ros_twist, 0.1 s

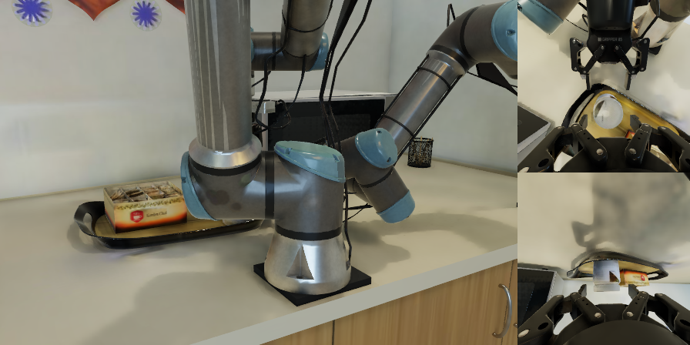R 264 348 95, 83 37 -42, -41 91 0, 87. L 319 373 130, 0 0 -100, -41 91 0, 87. Camera -603 833 372, 85 -47 -23, -49 -87 0

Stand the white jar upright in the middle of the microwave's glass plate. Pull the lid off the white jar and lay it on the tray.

right_twist: {linear: {x: 0.046, y: 0.025, z: -0.029}, angular: {x: 0.00, y: 0.00, z: 0.00}}
right_gripper: {position: 0.088}
left_twist: {linear: {x: 0.001, y: 0.001, z: -0.032}, angular: {x: 0.00, y: 0.00, z: 0.00}}
left_gripper: {position: 0.087}
